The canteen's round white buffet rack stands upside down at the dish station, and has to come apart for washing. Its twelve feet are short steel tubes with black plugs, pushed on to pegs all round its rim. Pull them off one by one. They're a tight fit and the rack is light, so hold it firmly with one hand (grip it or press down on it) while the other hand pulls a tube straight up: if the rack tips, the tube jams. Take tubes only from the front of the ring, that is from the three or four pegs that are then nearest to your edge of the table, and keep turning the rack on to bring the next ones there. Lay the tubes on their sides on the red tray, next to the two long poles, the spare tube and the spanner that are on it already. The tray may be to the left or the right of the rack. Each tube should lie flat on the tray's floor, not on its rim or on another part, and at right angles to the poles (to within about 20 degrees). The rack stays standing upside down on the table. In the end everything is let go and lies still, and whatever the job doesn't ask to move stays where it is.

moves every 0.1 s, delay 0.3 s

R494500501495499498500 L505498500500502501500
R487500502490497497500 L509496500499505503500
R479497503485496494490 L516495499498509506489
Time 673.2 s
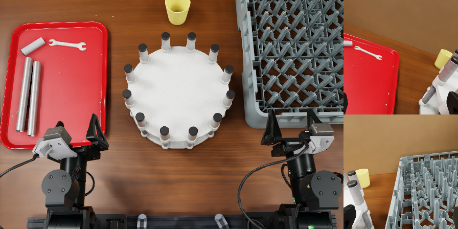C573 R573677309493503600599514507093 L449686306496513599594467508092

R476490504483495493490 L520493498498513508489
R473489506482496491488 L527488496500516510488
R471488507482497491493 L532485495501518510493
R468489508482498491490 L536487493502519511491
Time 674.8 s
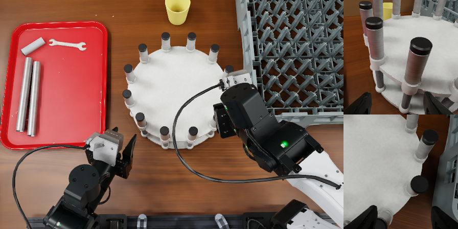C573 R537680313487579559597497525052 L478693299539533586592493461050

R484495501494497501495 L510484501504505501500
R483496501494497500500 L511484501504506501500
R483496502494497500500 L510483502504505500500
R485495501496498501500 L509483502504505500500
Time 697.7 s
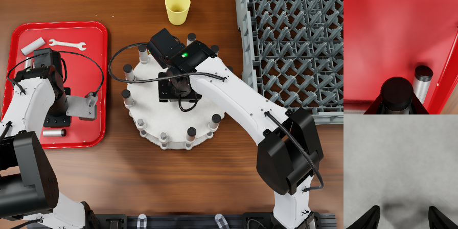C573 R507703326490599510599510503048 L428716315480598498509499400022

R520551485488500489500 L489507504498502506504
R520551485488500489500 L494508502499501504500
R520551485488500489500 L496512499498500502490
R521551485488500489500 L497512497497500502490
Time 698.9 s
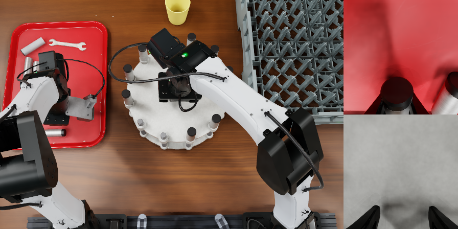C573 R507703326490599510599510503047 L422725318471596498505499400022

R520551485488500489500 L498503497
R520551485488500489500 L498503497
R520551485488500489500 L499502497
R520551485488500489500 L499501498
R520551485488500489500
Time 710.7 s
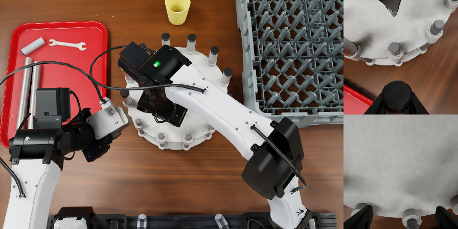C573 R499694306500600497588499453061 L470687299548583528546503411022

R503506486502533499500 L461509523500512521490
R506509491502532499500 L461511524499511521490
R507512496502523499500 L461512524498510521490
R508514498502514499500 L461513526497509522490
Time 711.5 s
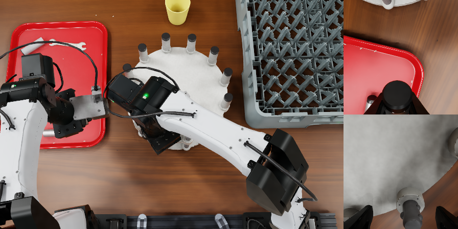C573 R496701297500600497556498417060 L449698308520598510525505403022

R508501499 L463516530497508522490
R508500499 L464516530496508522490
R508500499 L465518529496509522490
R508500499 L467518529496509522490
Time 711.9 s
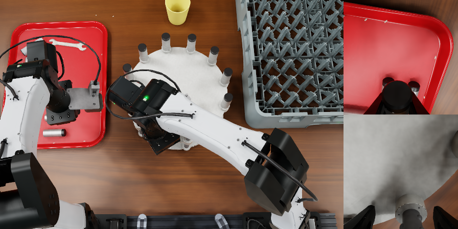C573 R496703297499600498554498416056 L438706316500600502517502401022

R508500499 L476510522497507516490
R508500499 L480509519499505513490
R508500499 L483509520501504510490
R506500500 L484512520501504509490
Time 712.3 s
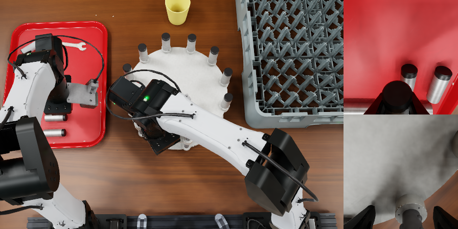C573 R496703297499600498554499416056 L428715322479598494509496400022

R504500501 L489508515500503506490
R502500501 L492506512501502504490
L495505512503502503490
L496506511503502502490
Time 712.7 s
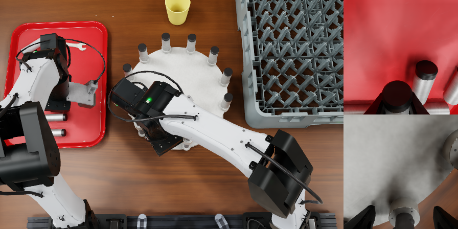C573 R498703297500600499554499416056 L424720325472596493506495400022

L497508507
L498510503
L499512501
L499512500
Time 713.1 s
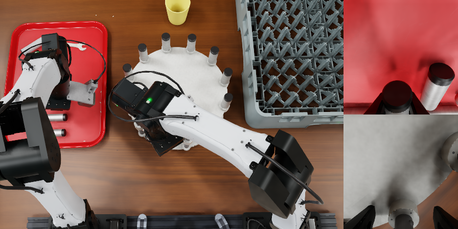C573 R498703297501600499554499416056 L423722328471596496505498400022

L499511500
L499508500
L499505501
L499504501
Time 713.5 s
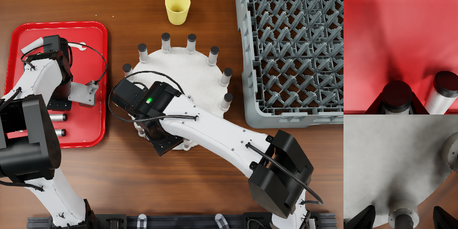C573 R498703297501600499554499416056 L423725328471595496505498400022

L499503501
L499503501
L499503501
L499503501
L499502500
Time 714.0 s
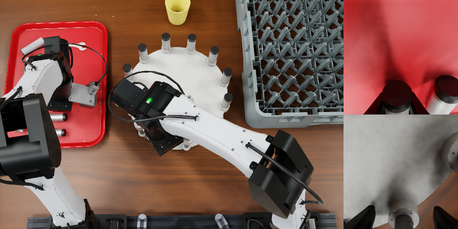C573 R498703297501600499554499416056 L423725328470595496505498400022

hold
hold
hold
R500500500500500500467 L500500501500499500514
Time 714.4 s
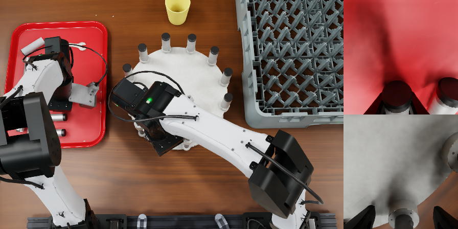C573 R498703297501600499554499416056 L423726328470595496504497400022

R500500500500500500467 L500499500500499500514
R500500500500500501475 L499485505505499501511
R499500499499500501487 L499470510510500502500
R499499499499500500488 L499467511511500502500
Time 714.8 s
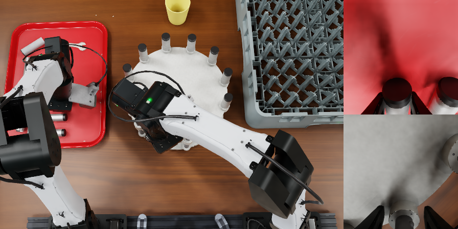C573 R498703297501600500554499416033 L423726328470595496504497400030

R504496498499496500488 L506457506510499500500
R508494498500491501490 L513455498508498498500
R515492497500484501490 L520455495508497494500
R521490497500477501490 L523454497510495490500
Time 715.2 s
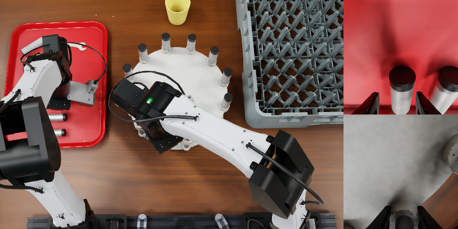C573 R498703297501600500554499416026 L422721329468595501504503400035

R524490498499472501490 L525458496511494487500
R523491500500469502490 L527460498511493486500
R522493502500467503490 L528462498512493485500
R522494502499466503490 L529464498511494485500
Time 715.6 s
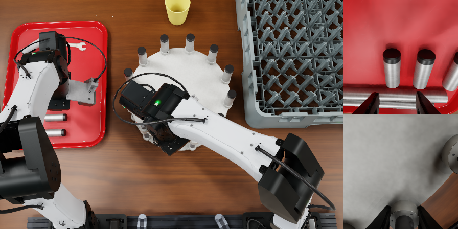C573 R505703296502600499565498424026 L427710324473596502507504400035

R520494505499465503490 L529466497511494484500
R519495506499464503490 L529469496511494484500
R518495507499463503490 L529471495511494484500
R517495508499463504490 L530474492509494483500
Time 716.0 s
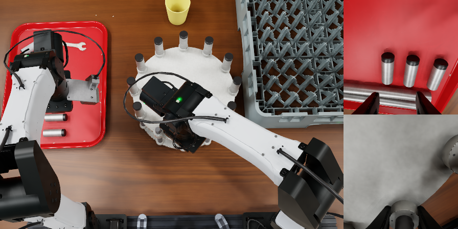C573 R515702297504600499581496441026 L433702322484598507513509401035

R517496509499463504490 L530479488507494483500
R516496510499463504490 L530482487507494483500
R515496511499462503490 L530483486506494483500
R513496513499462503490 L531483487507494483500
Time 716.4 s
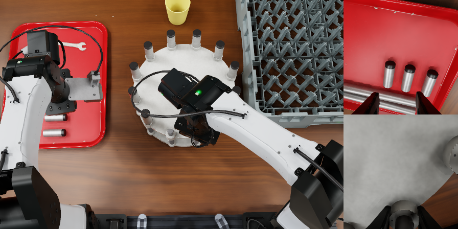C573 R523701300504600499592496462026 L439696321494599515519516403035

R512496514499462503490 L530484487507494482500
R512496515498462503490 L530485486506495482500
R511496517498462503490 L529486488506495482500
R509496519498462504490 L529487489506495482500
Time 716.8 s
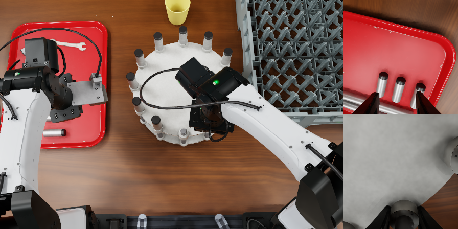C573 R530701305504600500599496488026 L445693317505598520526518405035

R505496523499462504490 L529487489507495482505
R502497525499462504490 L529487490508495482500
R500497527498462504490 L529487490507495482500
R499497528498463504490 L528488490507495482500
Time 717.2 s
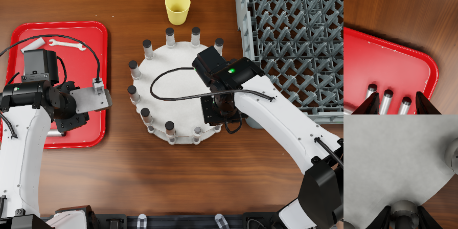C573 R537701310504600500599496516026 L451692312517596524533518407037

R498497529498463504490 L528489490506495482500
R497497528498463504490 L528489489506495482500
R494497524498467504490 L527489489506495482500
R493497520498471504490 L527489489506495482500
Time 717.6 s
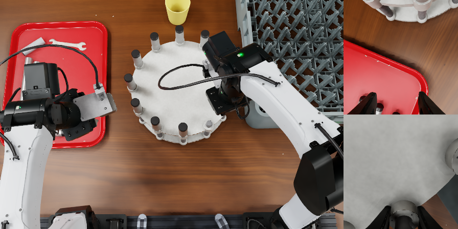C573 R541701320504600500588496547026 L458691309528590532541519411040

R491498513498479504490 L526490489506496482500
R491499507499485505490 L526491489505496482500
R491499504499490505522 L525491489505496482500
R491499503498492505522 L525491489505496481500
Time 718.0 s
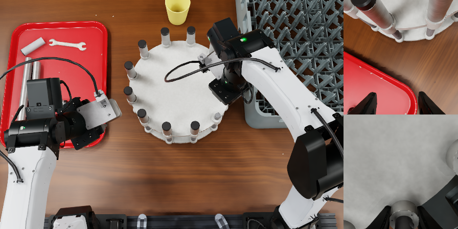C573 R542701326505600500576496564026 L463690307536585539547519414040

R492496502498494504515 L524491489504496481500
R492493503499496504500 L524492489504496481500
R490483504499498504500 L523493489503497482500
R487474504499498504500 L523493488503497482500
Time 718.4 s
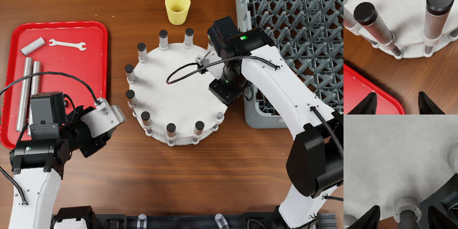C573 R542701326504600500570497571047 L468690304544577547554519418040

R480480509501504504500 L522493489503497482500
R475492512501510504500 L521493489503497482500
R468504508498518503500 L519494489502497482500
R464510505497524503500 L518495490502497482500
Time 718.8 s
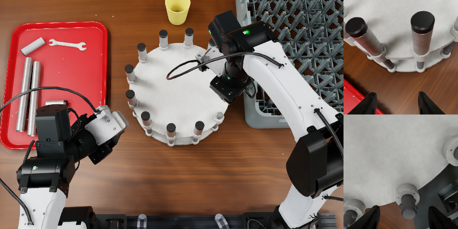C573 R541694327503600501570497572047 L474690302552566554561516422040

R458512502497528503500 L517495490502497482500
R455511500498530503500 L517495490502497482500
R454512498498531503500 L515495491501497482505
R457512497498530503500 L514496492501498484505
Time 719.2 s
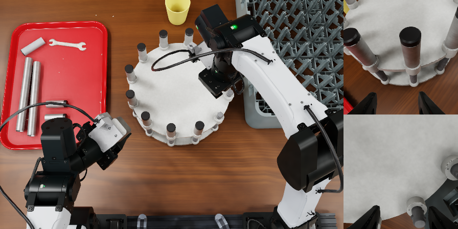C573 R532694329503600501581497558047 L478690300558554561566512426040

R466511497498524503500 L511496493499499487500
R471510497497522502500 L510496494499499488500
R474509498497520502500 L508495495501499489500
R475509498498518502500 L507496495501499490500
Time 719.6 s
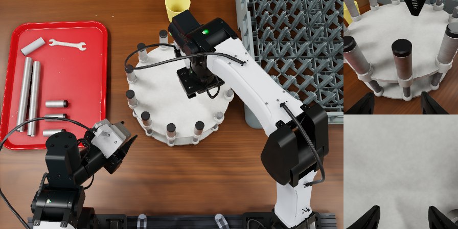C573 R522697328502600501592497538047 L480689299561544566570508429045

R477509498498515502500 L506497496500499491500
R482508498498512502500 L505496497500500493500
R483508499498510502500 L504496497500500494500
R484508499497509502500 L504495497501500495500
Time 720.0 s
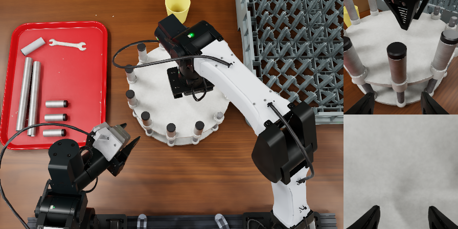C573 R516698327503600501598497521047 L482689299563538568572503431045

R482509499497509502500 L504495497502500495500
R482509498497509502500 L504495497502500495500
R483509498498508502500 L503496498501500496500
R486507498498506502500 L503496498501500497500
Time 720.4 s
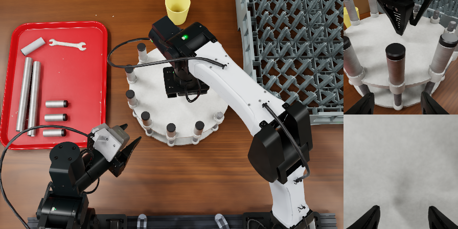C573 R513699327502600501599498510047 L483689298564535568573500431045

R488507499498503501500 L503496499
R490507500498502501500 L502496499
R490507500497501501500 L501497499
R490507500497500502500 L501498499
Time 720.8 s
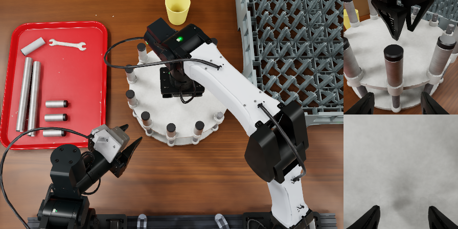C573 R511699326502600501600498504047 L483689298565533569573499432045

R490507500497500502500
R493506498
R495503499
R497500499
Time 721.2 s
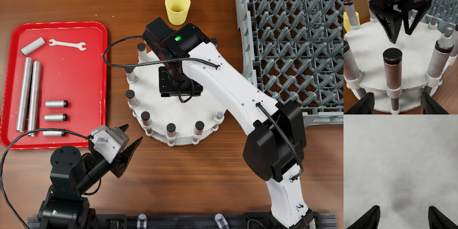C573 R510700326501600500600499503047 L483688298565532569573499432045

hold
hold
hold
hold
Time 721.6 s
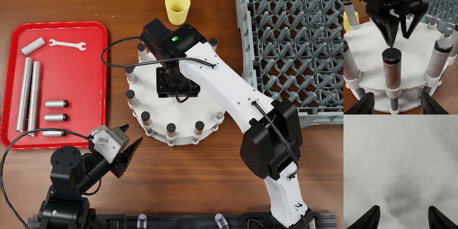C573 R508701326500600499600500503047 L484688298565532569573498432045

R500502501 L508500513
R500505501 L516501526
R501505500 L512508523495499500500
R501508500 L510510522494497501500
R501510500 L513499525499497500500
R503513498 L512495522
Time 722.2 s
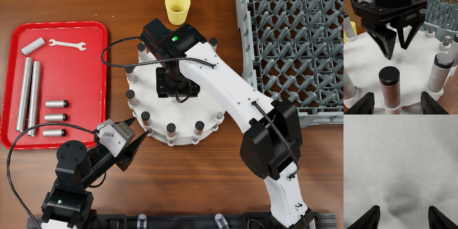C573 R508701326500600499600500503047 L488688302567530568571500429045

R505515496 L507495518499496500500
R506517494 L501490512501496500486
R507516494 L499487510502497499486
R509521491 L498487508503498499472
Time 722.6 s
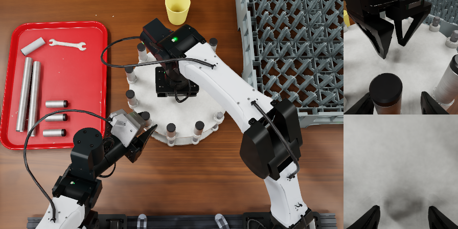C573 R508702327499600500600501503047 L492692307567534566571497429045

R511529488498500498500 L499487506502499499478
R514540485497500496500 L502487503502501498488
R517552482495500495500 L502486503502501498488
R517552482492500493500 L502486503502501498488
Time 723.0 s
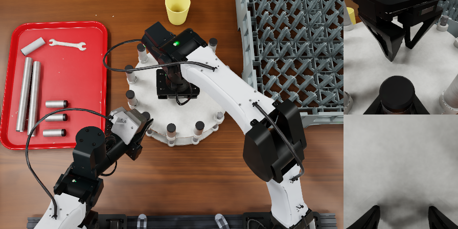C573 R508703326496600503600504503047 L491693309564535568574498432022

R516550483490500492500 L502486503502501498490
R516550483489500490500 L503480505504502498490
R516550483489500490500 L504475506506502497490
R515550483489500490500 L505468507508502496490
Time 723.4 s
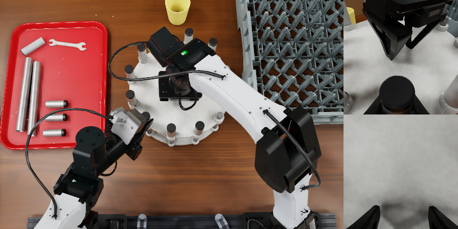C573 R508703326492599509600508503047 L491693309564535568574498432022

R516550483488500490500 L506462508510503496490
R516550483488500490500 L505462509510502496490
R515550483488500491500 L505457509510502496490
R515550483488500491500 L506452509510503496490
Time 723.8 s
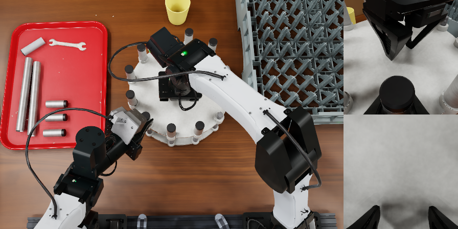C573 R508703326492599510600508503047 L491693309564535568574498432022

R516550483488500491500 L506449508511503495490
R516550483488500490500 L506446508513503495490
R516550484488500490500 L506447509514503494490
R517550485488500490500 L506444509514503494490
R517550485488500490500 L506441509514503494490
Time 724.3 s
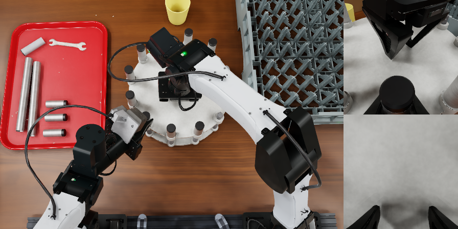C573 R507703326492599510600508504047 L491693308563538567574496433022

R517550485488500490500 L506438509514503494490
R517550485489501490500 L506437509515503494490
R518550486489501490500 L507437510516503494490
R518550486489501490500 L507438510517503493490
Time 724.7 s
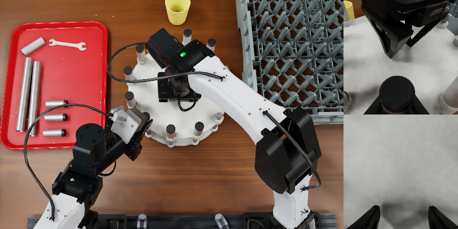C573 R507703326492599509600508504047 L491693308563540567574495433022

R519550486489501490500 L507438511518503493490
R519550486489501490500 L507438511518503493490
R519550486489501490500 L507438511517503493490
R519551486489501490500 L507438511517503493490
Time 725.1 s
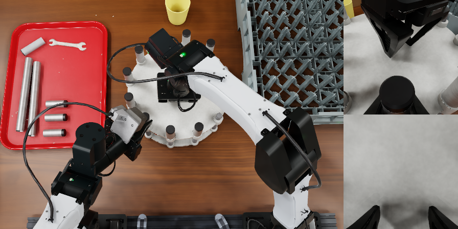C573 R507703325491599509600508504047 L491693308563541566574495433022

R519550486488501490500 L507447510515503494490
R519550485488501490500 L502491502
R518550485488501490500 L499526499491500503490
R518550485488501490500 L498526499491499503490
R518550485488501490500 L498520499494498502490
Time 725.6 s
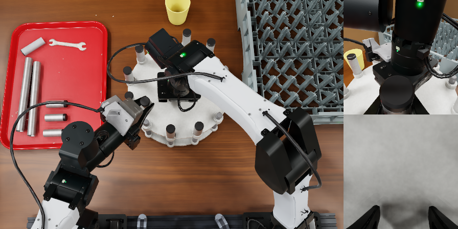C573 R507703326492599510600508504047 L493669311568518571572505430022

R518550485488501490500 L498514499496498502490
R518550485488501490500 L497509500498498501490
R518550485488501490500 L497504502
R518550485488501490500 L498503501
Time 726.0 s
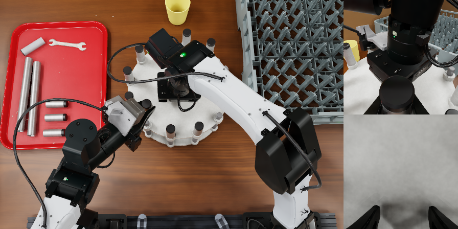C573 R507703326492599510600508504047 L493675310568525569571501429022

R518550485488501490500
R518550485488501490500
R518550485488501490500
R518550485488501490500
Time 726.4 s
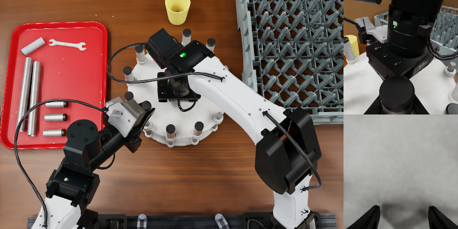C573 R507703326492599510600508504047 L493677310567526569572501430022

R518550485488501490500
R518550485488501490500 L492500500499502503490
R518550485488501490500 L483502499497503507490
R518550485488501490500 L473501499496507513490
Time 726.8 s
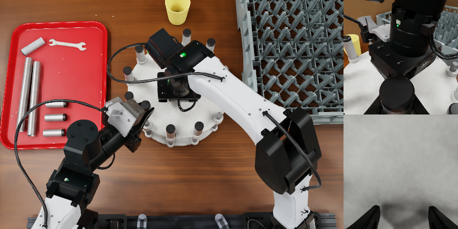C573 R507703326492599510600508504047 L493677311566526570572501431022

R518550485488501490500 L471489500499512517490
R518550485488501490500 L471485504501516519490
R518550485488501490500 L472488506502519521490
R518550485488501490500 L471492511503520522490
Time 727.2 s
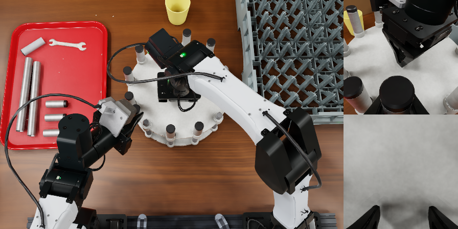C573 R507703326492599510600508504047 L482684310561545565574497433022

R518550485488501490500 L470495515504521522490
R518550485488501490500 L469498519504521523490
R518550485488501490500 L468502520502520523490
R518550485488501490500 L465505522501518524490
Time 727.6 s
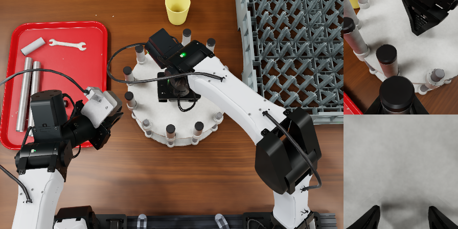C573 R507703326492599510600508504047 L471687311556566550565502424022

R518550485488501490500 L463508524499516525490
R518550485488501490500 L462510524498515526490
R518550485488501490500 L460512523496514526490
R518550485488501490500 L459514523495514526490
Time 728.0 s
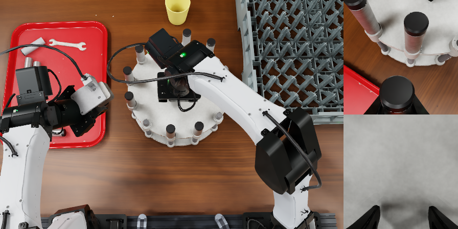C573 R507703326492599510600508504047 L462690316550578537552507415022

R518550485488501490500 L458515523494513526490
R518550485488501490500 L459516522493513525490
R518550485488501490500 L459517521492512525490
R518550485488501490500 L460517521491512525490
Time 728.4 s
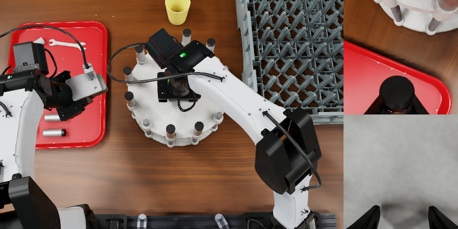C573 R507703326492599510600508504047 L451696323533591525538512408022

R518550485488501490500 L461518520490512526490
R518550485488501490500 L461519520490512526490
R518550485488501490500 L463520519489513526490
R518550485488501490500 L464522518489512525490
